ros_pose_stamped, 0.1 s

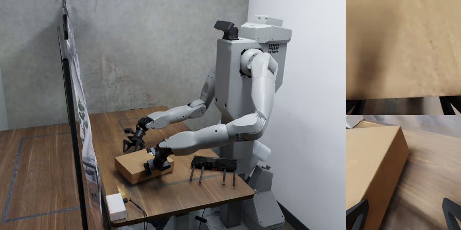R 725 -21 68, 62 58 -53, 55 -80 -24, 89. L 649 231 49, 9 -48 -87, -98 -21 1, 87. Camera 1067 1629 908, -33 -88 -34, -94 35 0
right_pose: {position: {x: 0.7253, y: -0.0209, z: 0.0676}, orientation: {x: -0.850, y: -0.205, z: -0.421, w: 0.242}}
right_gripper: {position: 0.0887}
left_pose: {position: {x: 0.6489, y: 0.2313, z: 0.0486}, orientation: {x: 0.752, y: -0.609, z: 0.193, w: 0.164}}
left_gripper: {position: 0.0869}

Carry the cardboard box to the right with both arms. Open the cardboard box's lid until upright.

right_pose: {position: {x: 0.7199, y: -0.0095, z: 0.0865}, orientation: {x: -0.845, y: -0.210, z: -0.419, w: 0.258}}
right_gripper: {position: 0.0891}
left_pose: {position: {x: 0.6538, y: 0.2176, z: 0.0767}, orientation: {x: 0.742, y: -0.614, z: 0.207, w: 0.173}}
left_gripper: {position: 0.0878}
